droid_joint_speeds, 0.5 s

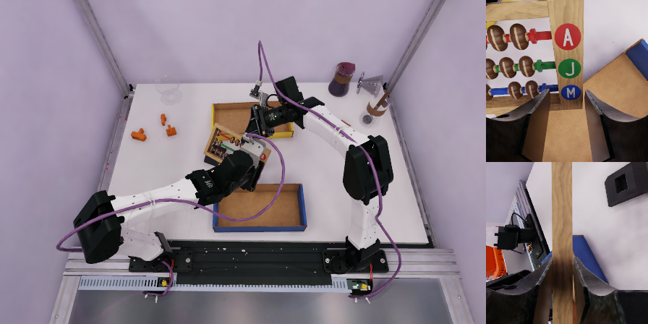R joints 28 114 96 -31 -51 16, 348 37 190, -1 90 -45, 53 -38 -76, 20. L joints -58 75 50 -9 -18 -14, 242 12 152, 67 -51 -53, -59 -81 3, 38. Camera -179 25 966, 49 2 -87, 1 -100 -2

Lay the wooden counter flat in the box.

[0.00, 0.00, 0.00, 0.01, 0.00, 0.01, 0.91, -0.04, -0.08, 0.00, -0.08, -0.03, -0.01, 0.55]
